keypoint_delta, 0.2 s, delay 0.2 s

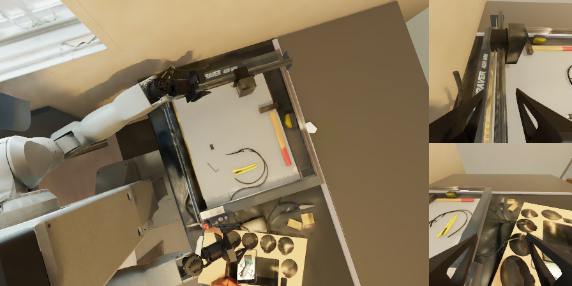R 106 937 -321, 88 36 31, 33 0 -94, 89. L -33 937 276, 75 61 23, 30 -1 -95, 60. Camera 1068, 0 100 5, 100 0 0

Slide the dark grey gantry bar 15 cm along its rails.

R500500500 L501506500485503544513502455
